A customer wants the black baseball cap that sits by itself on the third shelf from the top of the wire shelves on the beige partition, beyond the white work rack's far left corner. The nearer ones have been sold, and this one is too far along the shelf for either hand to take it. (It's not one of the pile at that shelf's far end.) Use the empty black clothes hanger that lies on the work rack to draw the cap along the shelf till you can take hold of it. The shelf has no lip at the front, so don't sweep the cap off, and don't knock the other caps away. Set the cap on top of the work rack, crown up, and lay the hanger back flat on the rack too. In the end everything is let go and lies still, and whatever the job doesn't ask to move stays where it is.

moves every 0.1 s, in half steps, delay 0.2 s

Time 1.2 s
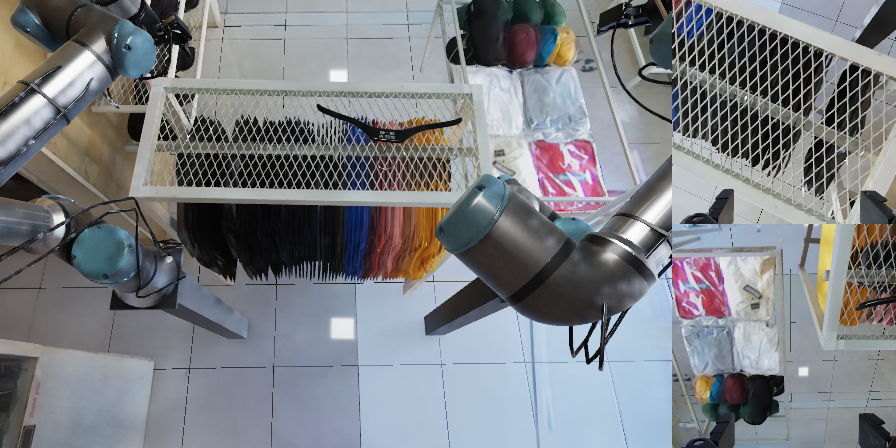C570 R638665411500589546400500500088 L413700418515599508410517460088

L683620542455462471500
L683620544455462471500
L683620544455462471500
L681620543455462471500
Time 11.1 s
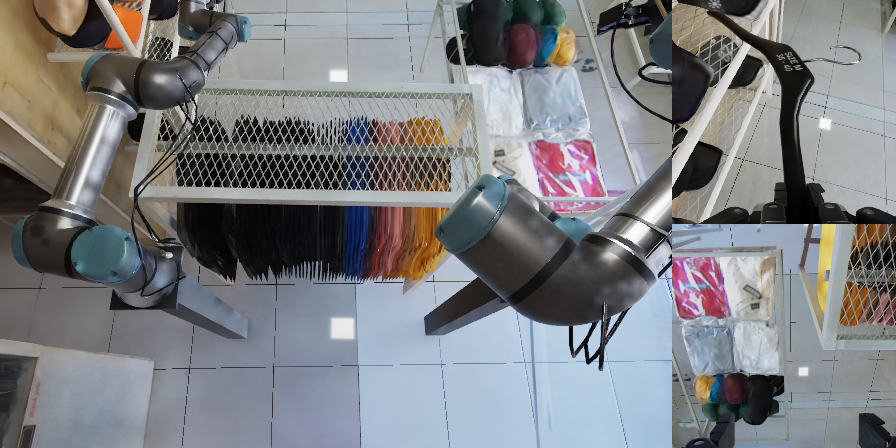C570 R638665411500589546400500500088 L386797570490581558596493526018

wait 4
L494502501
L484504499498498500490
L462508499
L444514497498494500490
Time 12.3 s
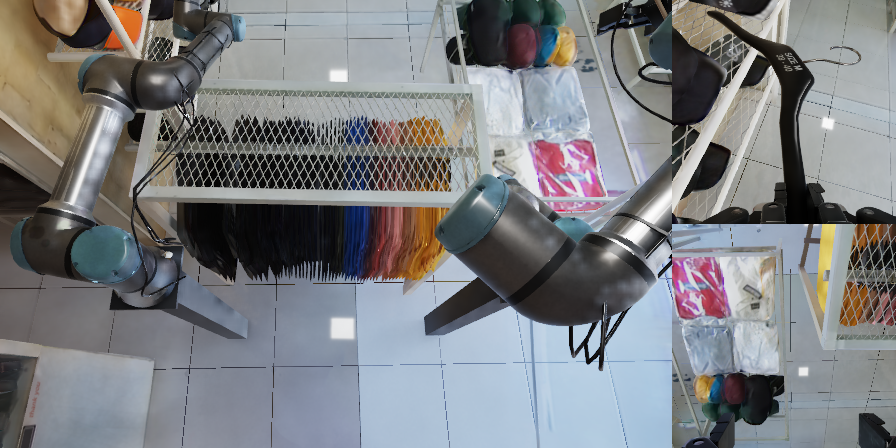C570 R638665411500589546400500500088 L378799570489581557596493528018

L437516488498488500490
L469510482498486500490
L501506476498482498490
L522498472500480498490
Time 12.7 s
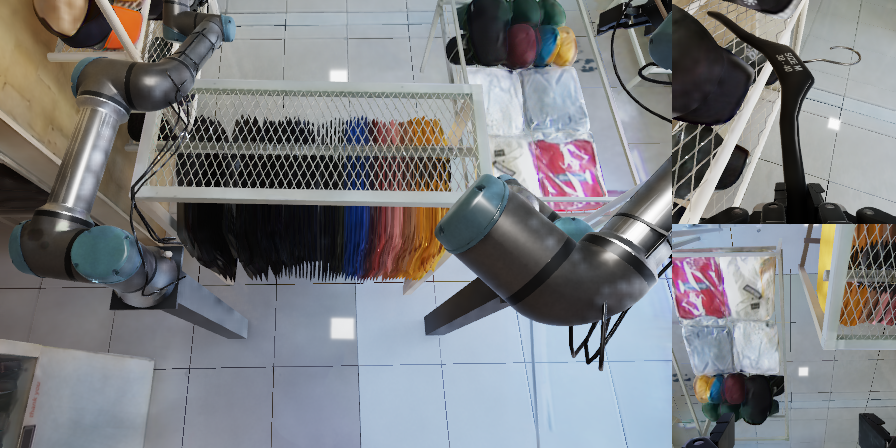C570 R638665411500589546400500500088 L369802569487582556595493532018

L542490472500478498490
L551490467500476498490
L558488464500474500490
L563486461500472500490
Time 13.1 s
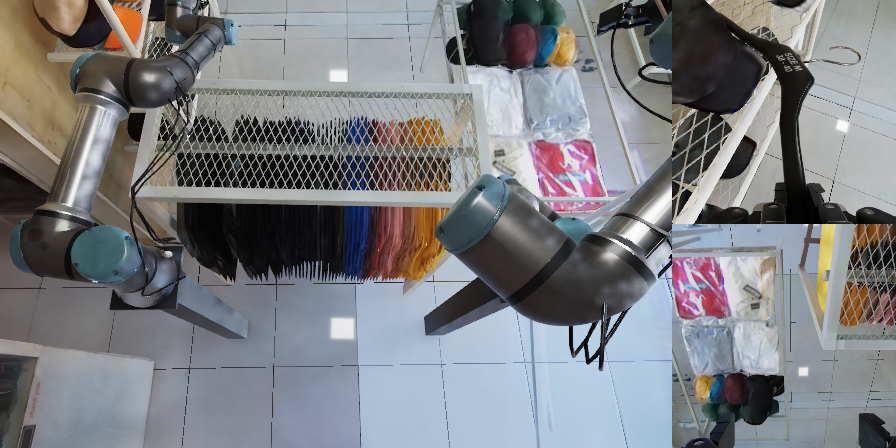C570 R638665411500589546400500500088 L371802565483582554591493540018

L565486460500470500490
L565486460500468498490
L565488460500468498490
L563488461500466498490
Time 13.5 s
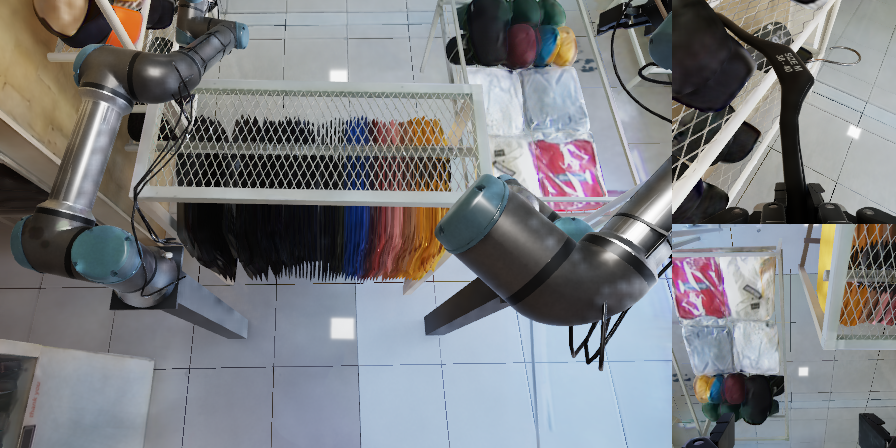C570 R638665411500589546400500500088 L378802561477582552586493550018

L558488464500466498490
L555486466500466500490
L553486468500466500490
L549486469500468500490
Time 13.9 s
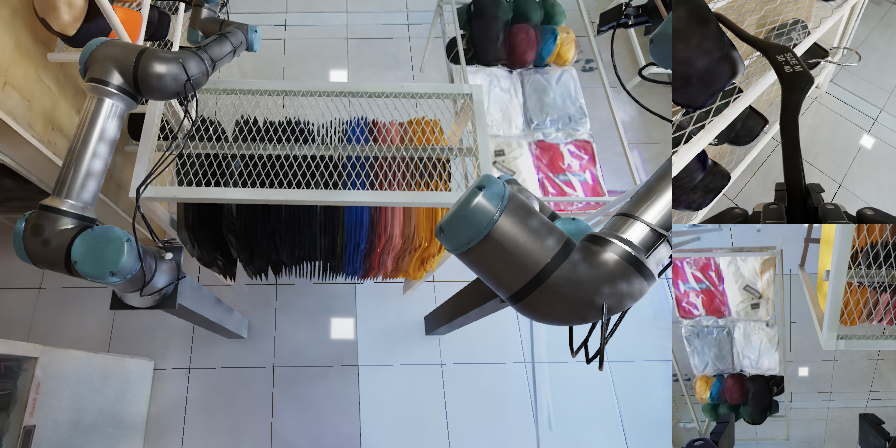C570 R638665411500589546400500500088 L385801556470583548578492562018

L544488462500470498490
L539488455500472498490
L530488439500478498490
L525488425500482498490
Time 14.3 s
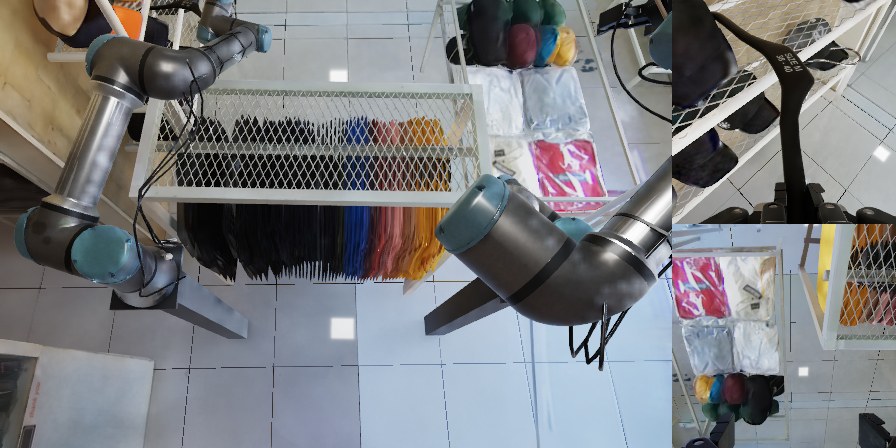C570 R638665411500589546400500500088 L391800552464583543569492572018

L518488408500488498490
L512486396500492498490
L508486385
L505486379
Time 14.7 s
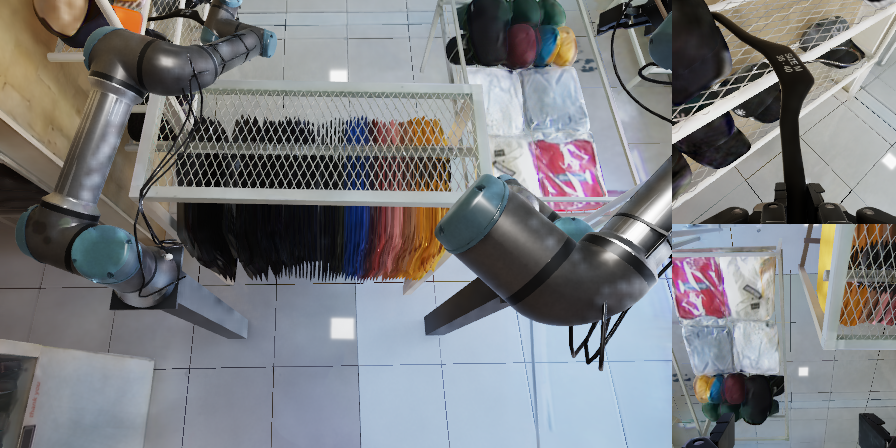C570 R638665411500589546400500500088 L393800542462583540564492576018

L504488376
L504488376
L502488386
L502488394
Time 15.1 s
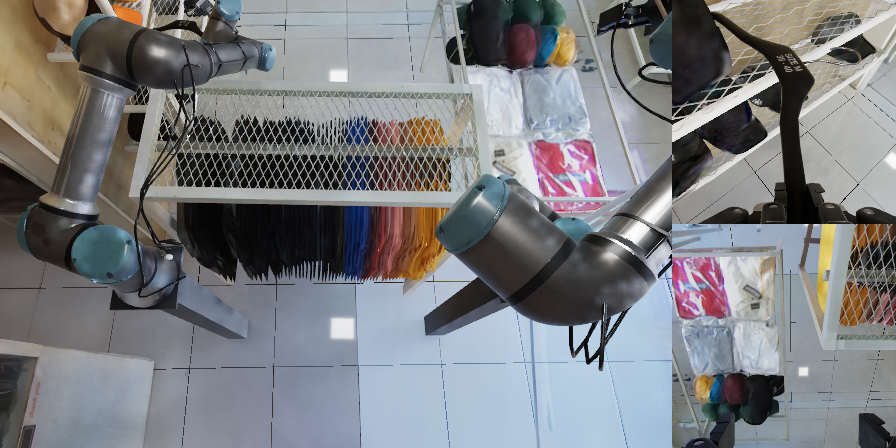C570 R638665411500589546400500500088 L394799528462584540563492577018

L502488405
L503490411
L502490427
L504492440
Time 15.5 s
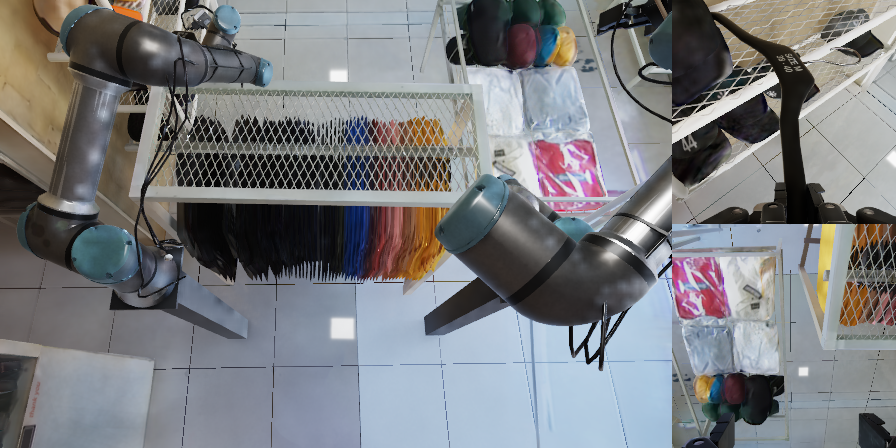C570 R638665411500589546400500500088 L394798515462584540563492577018

L502492460
L503494476
L503494486
L503494494
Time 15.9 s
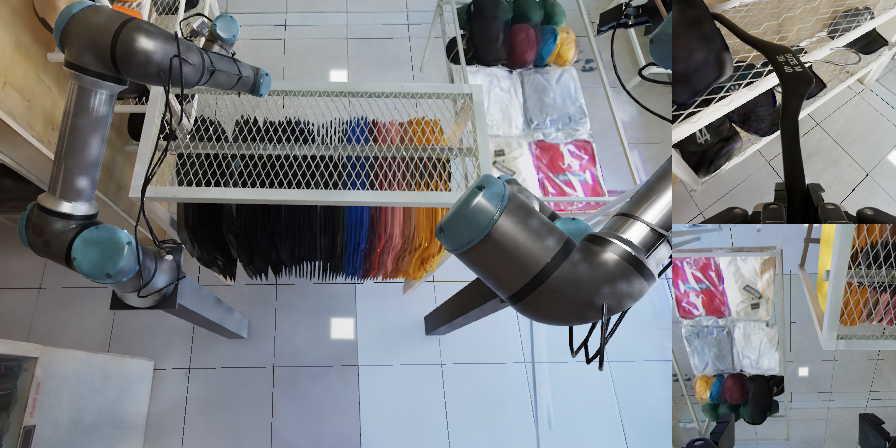C570 R638665411500589546400500500088 L394798508462584540563492577018

L502494498
L502494500
L502496500
hold
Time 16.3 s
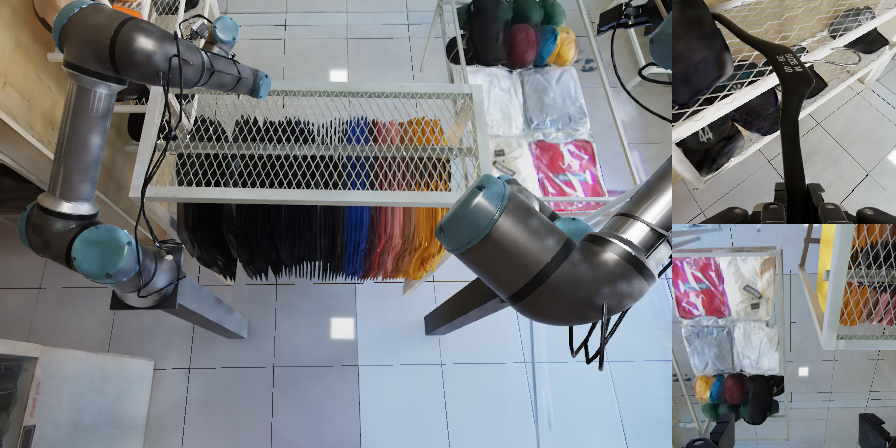C570 R638665411500589546400500500088 L394797507462584540563492577018

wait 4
L508496502500504500490
L516492501500510500490
L540478502502526500490
L562466504502538502490
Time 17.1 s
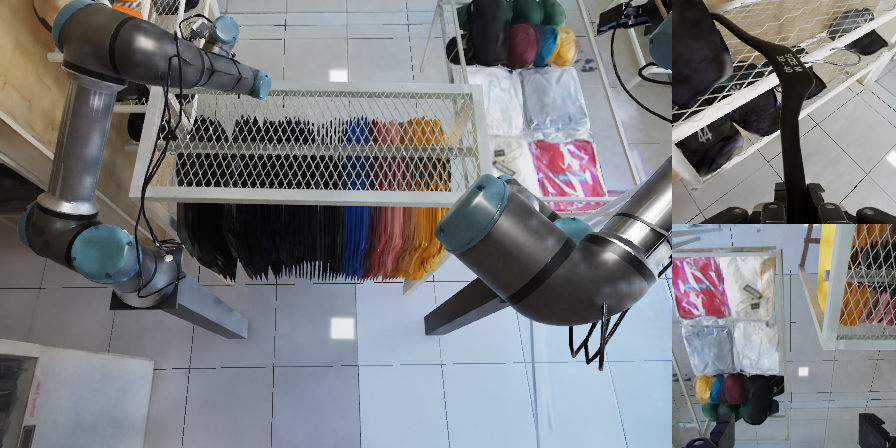C570 R638665411500589546400500500088 L395797508462583541564491577018

L587450505503554505490
L603438504503564507490
L613424497505572505490
L616412490505576505490
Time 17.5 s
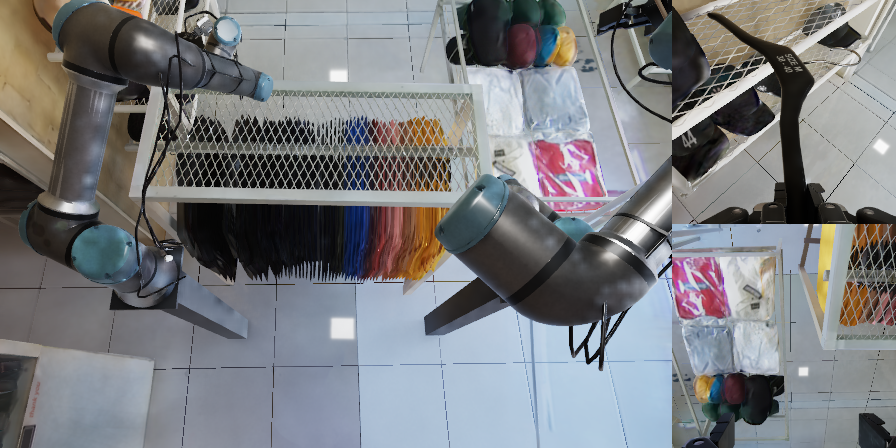C570 R638665411500589546400500500088 L402792508469583547576492565018

L614398479507578503490
L612386469508578502490
L608374458510578502490
L606364449510578500490
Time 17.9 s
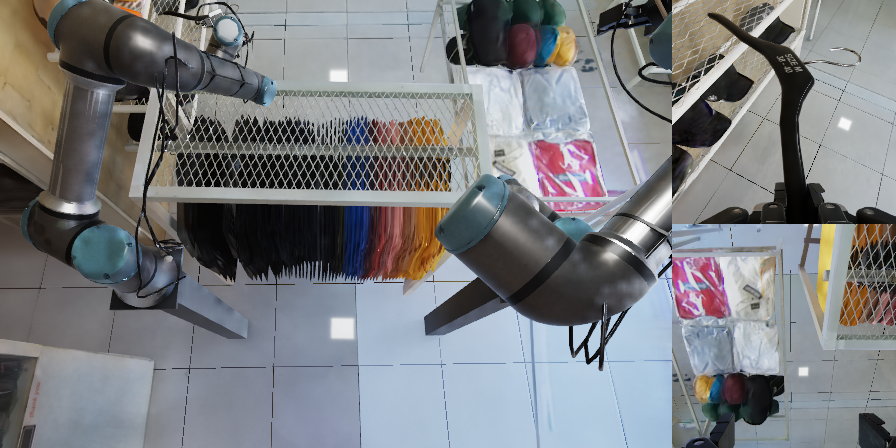C570 R638665411500589546400500500088 L416781507484581556592492538018

L602364438510578500490
L599368430511578498490
L596382415511578498490
L594394402511578498490
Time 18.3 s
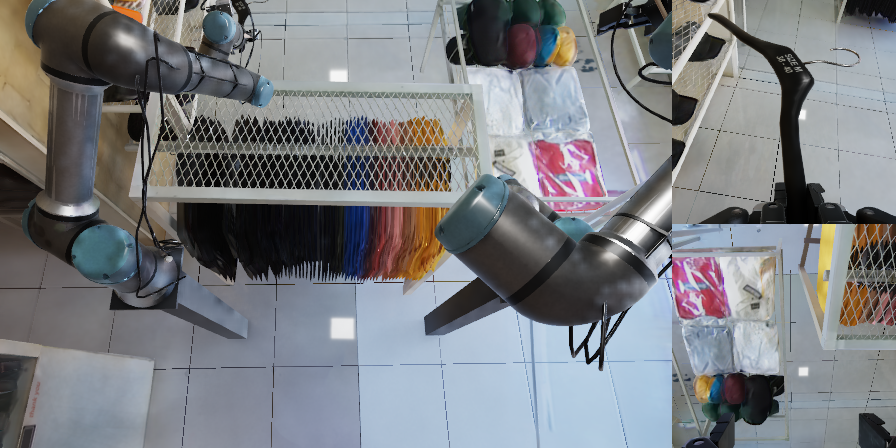C570 R638665411500589546400500500088 L429765501503579562599491506018

L590414383511580498490
L589430368511580498490
L584450349511580498490
L581466336511580498490
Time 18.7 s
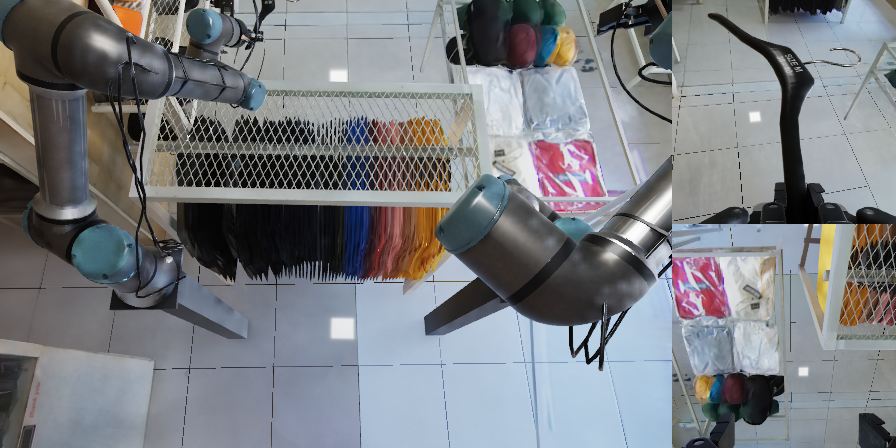C570 R638665411500589546400500500088 L440753489524576560596490473018

L575484321511578496490
L573496310511578496490
L571504302511578496490
L570508298511578498490
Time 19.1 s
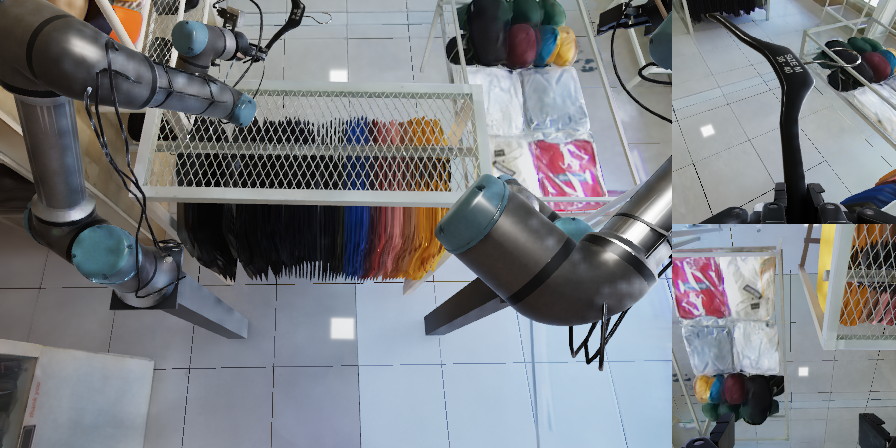C570 R638665411500589546400500500088 L450750469544573552582491443018

L570512296511578498490
L569512293511578498490
L569512293511578498490
L569512293511580498490
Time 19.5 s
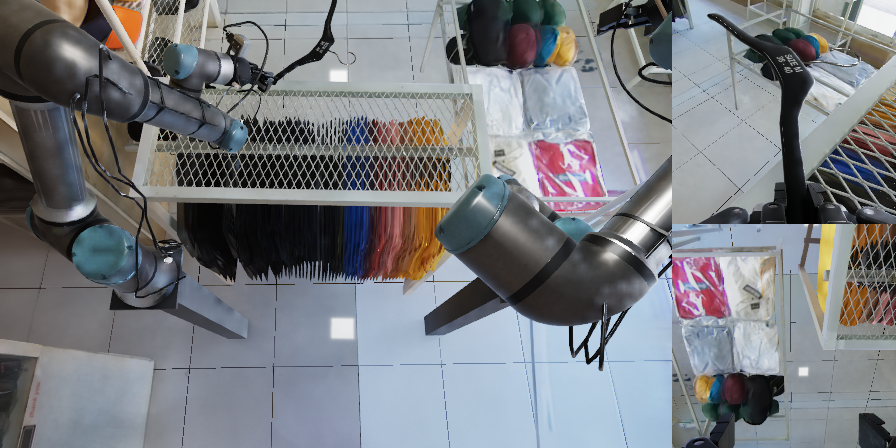C570 R638665411500589546400500500088 L458751445559571538559493420018

L565518303509576498490
L560524314509574498490
L545544350507562497490
L533562382507552497490
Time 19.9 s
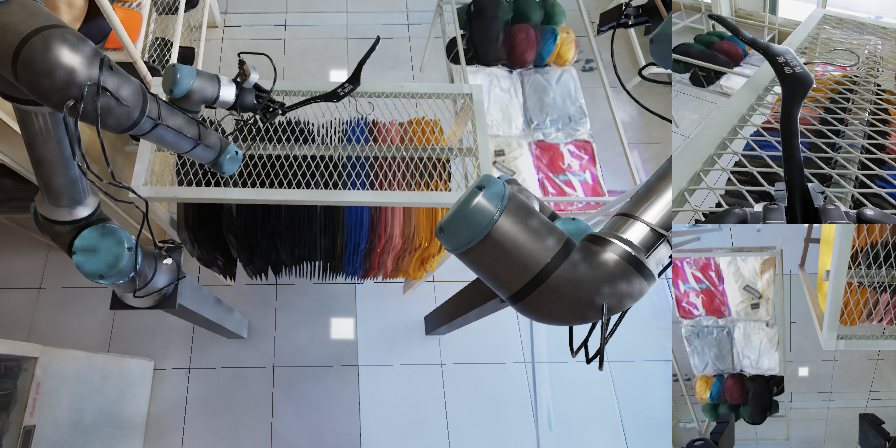C570 R638665411500589546400500500088 L467752421569569520531496405018

L520574418504538499490
L511580445502528498490
L504570468502516498490
L501560482500510500490
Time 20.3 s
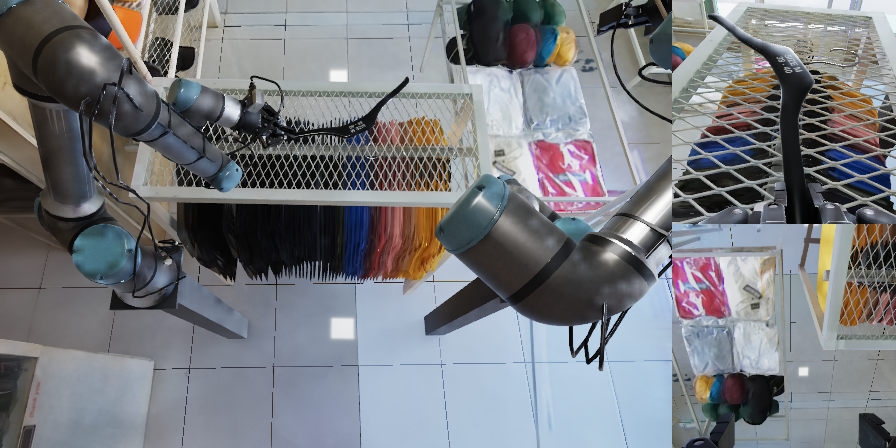C570 R638665411500589546400500500088 L471759407573568507511499401018

L500542490
L499526494
L500514498500502500520
L500508498500500500520
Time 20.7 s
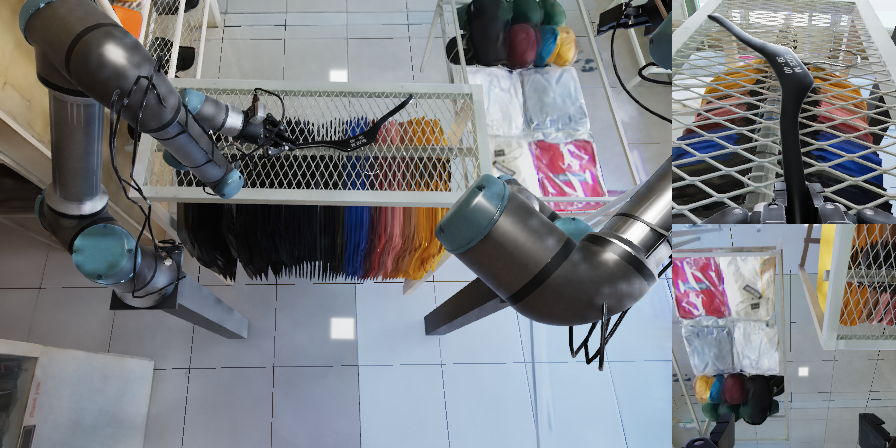C570 R638665411500589546400500500088 L471766405573568504507499400018

L500506500500500500520
L500504500500500500520
L500504500500500500519
L500502500500500500505
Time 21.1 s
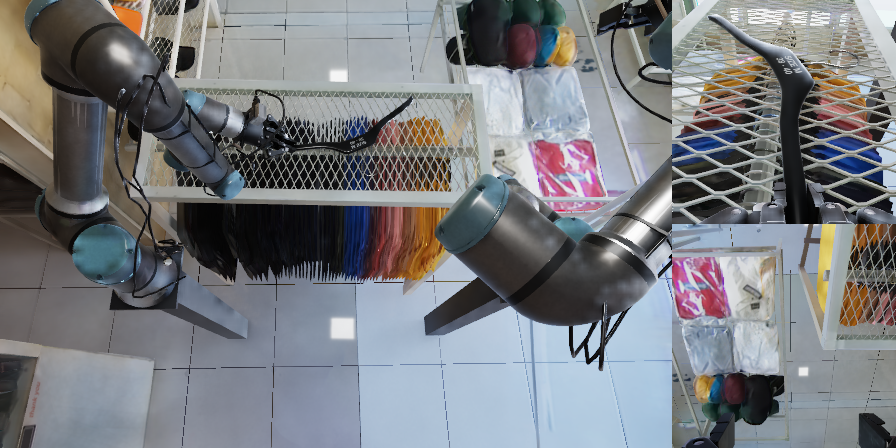C570 R638665411500589546400500500088 L471766405573568504507499400033

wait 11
L498482502
L493464503
L478434518499496504500
L463412534498490508500
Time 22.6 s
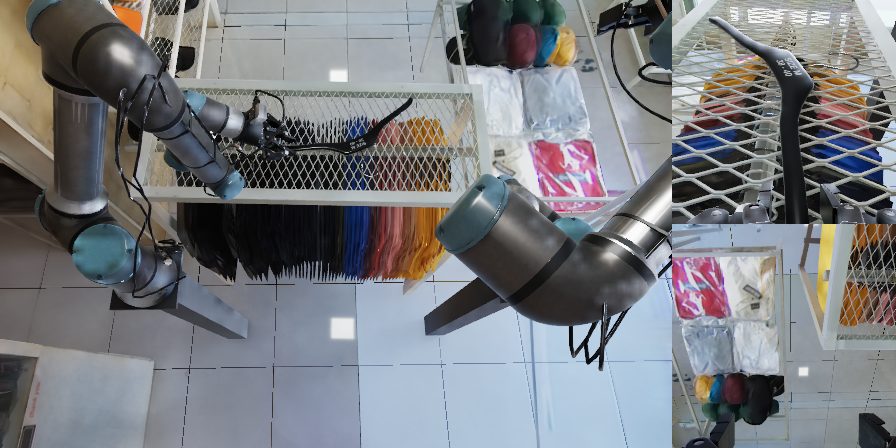C570 R638665411500589546400500500088 L471766405573568504506499400038

L431420572499472518500
L402436607497458528500
L377456639497444536500
L361472659496434542500
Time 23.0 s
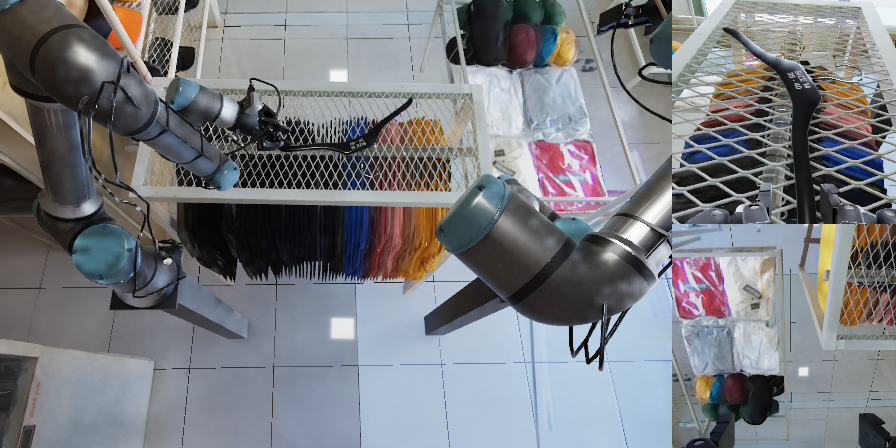C570 R638665411500589546400500500088 L466756411570571509513499401038

L351480669495428546500
L346484672495426546500
L342486675495426548500
L342486675495426548500
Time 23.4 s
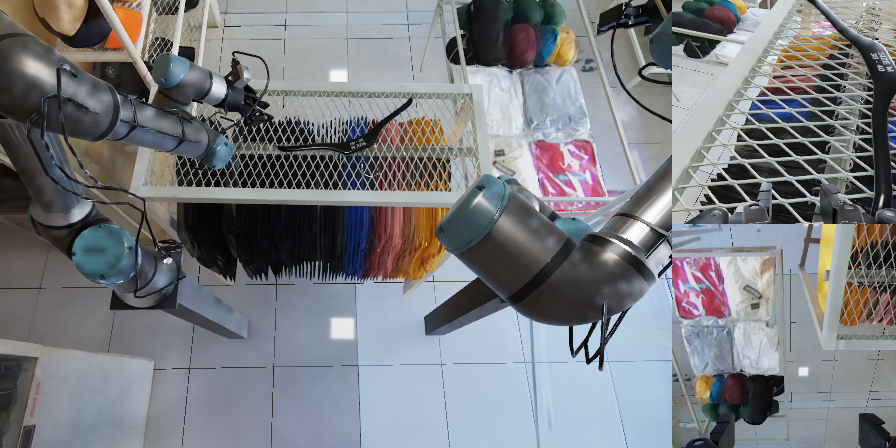C570 R638665411500589546400500500088 L450753430552582524539502408038

L342486675495426548500
L342484675495424548500
L342490673495424548500
L343494671495424548500
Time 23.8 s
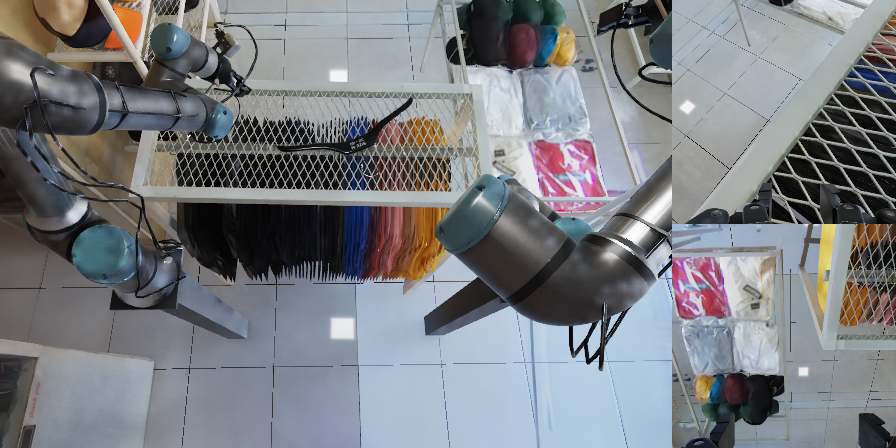C570 R638665411500589546400500500088 L431752451525591534564511424038

L344506665495426548500
L347518660495428548500
L350538652495430546500
L352554644495432546500
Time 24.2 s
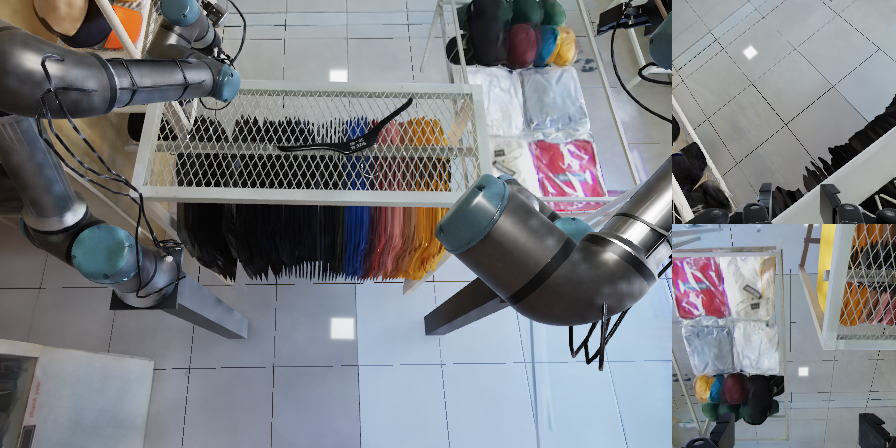C570 R638665411500589546400500500088 L413751472495593535581524447038

L358576635496434544500
L359594628496434542500
L365616618496436542500
L367632611496438540500
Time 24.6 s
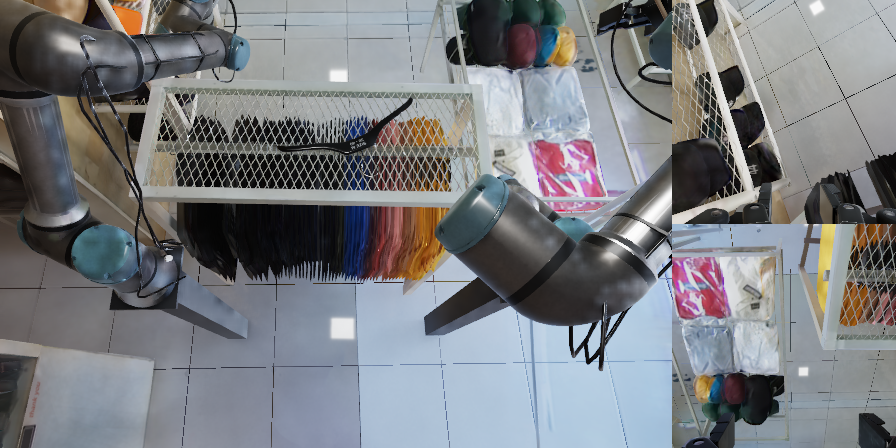C570 R638665411500589546400500500088 L395758489469591528587539471038

L370650603496440540500
L373660598495440538500
L374668594495442538500
L374672592495442538500
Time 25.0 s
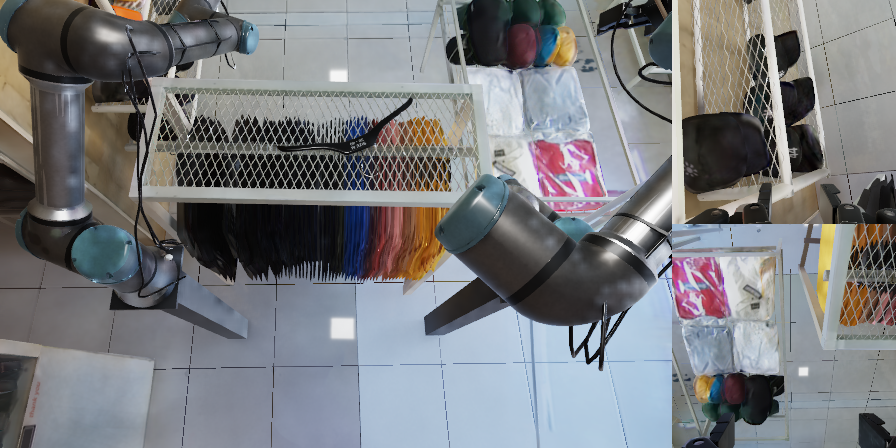C570 R638665411500589546400500500088 L380773503448584516584553493038

L374670584495444536500
L375668576495446534500
L374658559497452526500
L375648545498458520500
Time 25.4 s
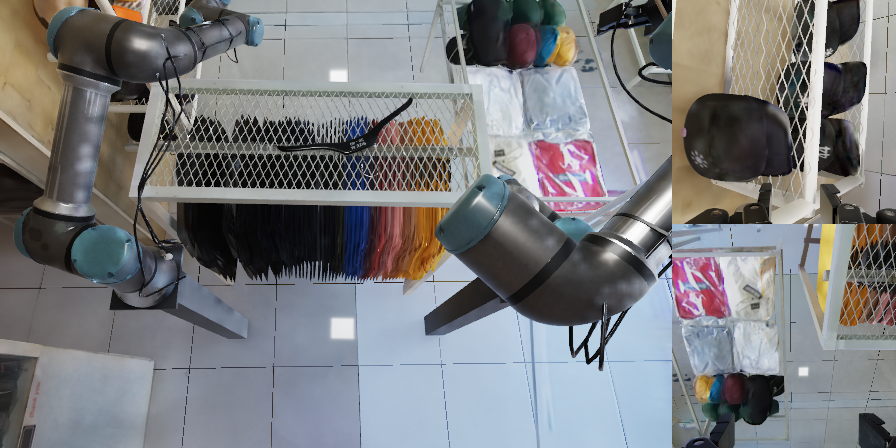C570 R638665411500589546400500500088 L366793514434575500575565511038

L382630530498466512500
L391614518498472508500
L413588510499478504500
L432568503500484502500
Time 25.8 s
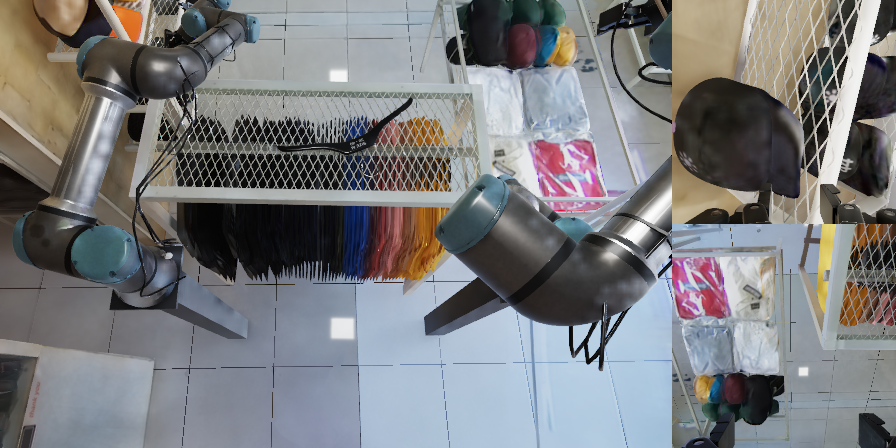C570 R638665411500589546400500500088 L352809520430570488567571522038

L453546501500490502500
L472530499500494500500
L484518497
L490512498
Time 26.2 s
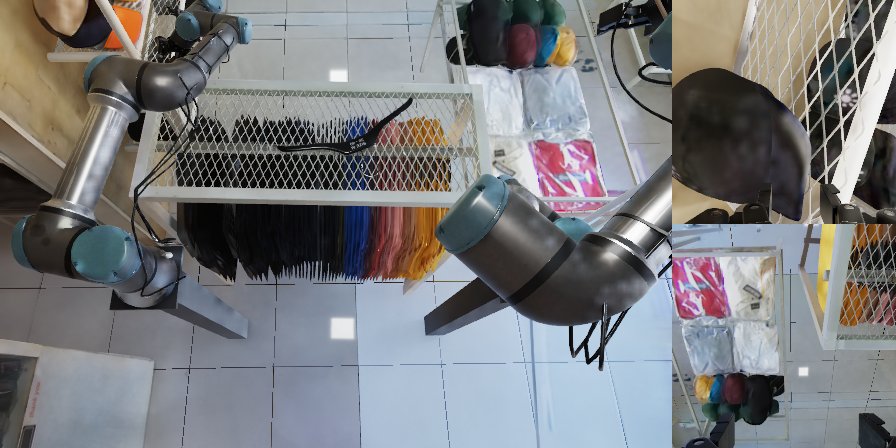C570 R638665411500589546400500500088 L344816521430569484565571526038

L494510497
L496508497
L496506497
L498504498
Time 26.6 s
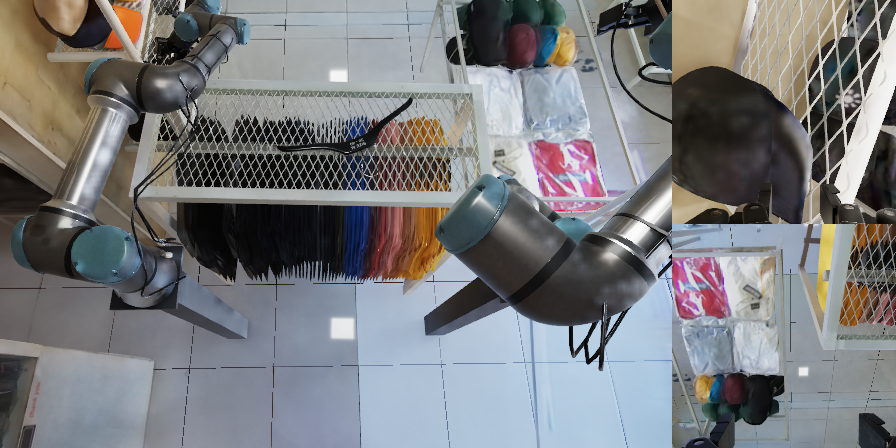C570 R638665411500589546400500500088 L343817521430570483565571527038

hold
hold
hold
hold
